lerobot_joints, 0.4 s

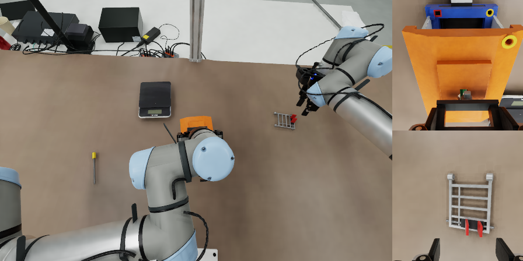R joints 68 -46 48 -96 143 -72, 661 -507 81, -37 7 -93, 92 -9 -38, 68. L joints -22 -147 -86 -84 -71 98, 489 -42 162, 51 8 -86, -13 99 1, 72. Camera 255 -28 725, 40 -1 -92, 4 -100 3
{"right_j1.pos": 67.9, "right_j2.pos": -46.1, "right_j3.pos": 48.0, "right_j4.pos": -96.4, "right_j5.pos": 142.8, "right_j6.pos": -71.8, "right_grip.pos": 77, "left_j1.pos": -22.2, "left_j2.pos": -147.2, "left_j3.pos": -85.7, "left_j4.pos": -84.5, "left_j5.pos": -71.0, "left_j6.pos": 97.6, "left_grip.pos": 82}

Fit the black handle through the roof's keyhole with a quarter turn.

{"right_j1.pos": 67.9, "right_j2.pos": -46.1, "right_j3.pos": 48.0, "right_j4.pos": -96.4, "right_j5.pos": 142.8, "right_j6.pos": -71.8, "right_grip.pos": 77, "left_j1.pos": -22.1, "left_j2.pos": -147.6, "left_j3.pos": -85.1, "left_j4.pos": -84.7, "left_j5.pos": -70.9, "left_j6.pos": 97.6, "left_grip.pos": 37}
